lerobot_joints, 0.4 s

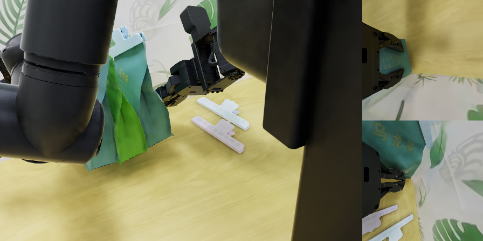R joints 3 -19 39 -96 -52 17 -32, 388 -32 69, 66 25 -71, 3 -95 -31, 0. L joints 9 22 -14 -104 125 -9 64, 361 167 78, 26 -31 -92, 96 -4 28, 62. Camera -552 479 743, 71 -43 -56, -52 -85 0
{"right_j1.pos": 3.2, "right_j2.pos": -19.4, "right_j3.pos": 39.4, "right_j4.pos": -96.2, "right_j5.pos": -51.5, "right_j6.pos": 17.4, "right_j7.pos": -31.9, "right_grip.pos": 0, "left_j1.pos": 9.2, "left_j2.pos": 22.1, "left_j3.pos": -14.0, "left_j4.pos": -103.7, "left_j5.pos": 124.5, "left_j6.pos": -9.0, "left_j7.pos": 64.1, "left_grip.pos": 65}

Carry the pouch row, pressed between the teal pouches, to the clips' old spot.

{"right_j1.pos": 3.2, "right_j2.pos": -19.1, "right_j3.pos": 40.0, "right_j4.pos": -96.8, "right_j5.pos": -51.9, "right_j6.pos": 17.9, "right_j7.pos": -31.1, "right_grip.pos": 0, "left_j1.pos": 9.2, "left_j2.pos": 21.7, "left_j3.pos": -14.5, "left_j4.pos": -104.2, "left_j5.pos": 125.2, "left_j6.pos": -7.8, "left_j7.pos": 63.7, "left_grip.pos": 64}
